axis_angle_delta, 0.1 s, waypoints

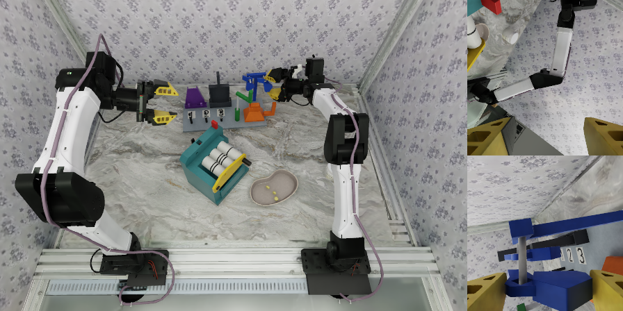R 620 -135 142, 42 85 -31, -18 -26 -95, 59. L 336 156 353, 13 -94 -31, 56 -19 81, 49. Camera -112 -3 855, 50 1 -86, 0 -100 -1

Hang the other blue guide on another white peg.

right position: 0.0 0.0 0.0; rotation: 0.13 -0.13 -0.98 0.3; gripper: 1.7
left position: 0.0 0.0 0.0; rotation: -0.64 -0.54 0.54 0.3; gripper: 5.0
